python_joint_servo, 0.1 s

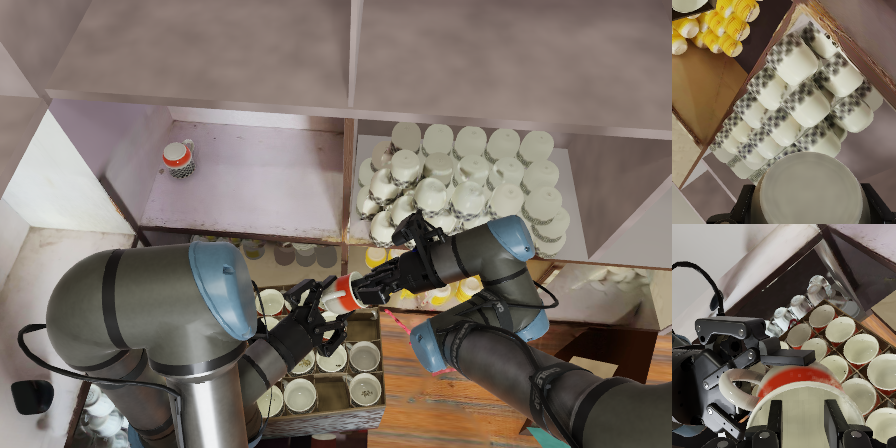R joints -63 -107 -126 -9 139 -12, 447 -4 171, -3 83 -56, 76 -34 -55, 31. L joints -84 -134 -147 87 41 -128, 448 17 152, 73 -66 -18, 59 48 65, 68. Camera 79 26 1027, 51 0 -86, 0 -100 0
right.servo_j([-1.102, -1.867, -2.196, -0.149, 2.433, -0.206])
right.gripper.move(0.031)
left.servo_j([-1.463, -2.339, -2.570, 1.513, 0.721, -2.236])
left.gripper.move(0.068)

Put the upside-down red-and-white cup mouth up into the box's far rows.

right.servo_j([-1.103, -1.865, -2.199, -0.149, 2.433, -0.207])
right.gripper.move(0.060)
left.gripper.move(0.054)
